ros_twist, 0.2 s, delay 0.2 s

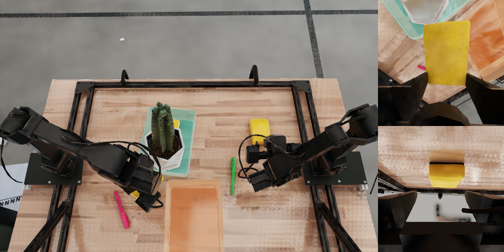R 81 -275 68, 80 2 -59, -4 100 -2, 79. L -113 169 152, -5 -6 -100, -63 -77 8, 63. Camera -317 -10 1010, 45 2 -90, 1 -100 -2

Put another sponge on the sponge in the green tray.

right_twist: {linear: {x: 0.000, y: 0.000, z: 0.000}, angular: {x: 0.00, y: 0.00, z: 0.00}}
right_gripper: {position: 0.080}
left_twist: {linear: {x: 0.138, y: 0.182, z: 0.010}, angular: {x: -0.19, y: 0.10, z: -0.86}}
left_gripper: {position: 0.048}
